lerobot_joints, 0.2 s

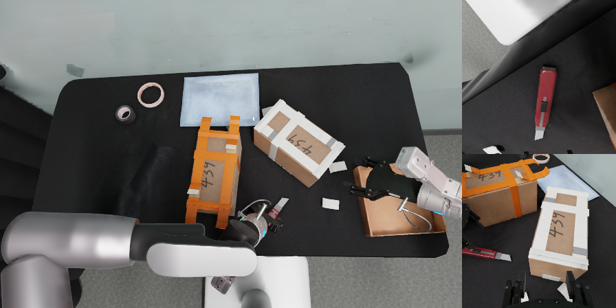R joints 60 85 -74 -106 61 12 39, 429 -234 220, 41 71 -57, 87 -50 0, 53. L joints -82 24 103 -113 37 -25 -63, 341 -38 105, 20 -23 -95, 53 85 -9, 55. Camera 288 -4 863, 28 9 -96, 2 -100 -8
{"right_j1.pos": 59.5, "right_j2.pos": 84.6, "right_j3.pos": -73.7, "right_j4.pos": -105.6, "right_j5.pos": 60.6, "right_j6.pos": 11.9, "right_j7.pos": 39.1, "right_grip.pos": 76, "left_j1.pos": -82.5, "left_j2.pos": 23.8, "left_j3.pos": 102.7, "left_j4.pos": -112.6, "left_j5.pos": 37.4, "left_j6.pos": -25.3, "left_j7.pos": -63.3, "left_grip.pos": 78}

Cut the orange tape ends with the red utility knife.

{"right_j1.pos": 59.5, "right_j2.pos": 84.6, "right_j3.pos": -73.7, "right_j4.pos": -105.6, "right_j5.pos": 60.6, "right_j6.pos": 11.9, "right_j7.pos": 39.1, "right_grip.pos": 75, "left_j1.pos": -79.2, "left_j2.pos": 18.7, "left_j3.pos": 108.1, "left_j4.pos": -108.5, "left_j5.pos": 44.4, "left_j6.pos": -27.8, "left_j7.pos": -61.7, "left_grip.pos": 77}
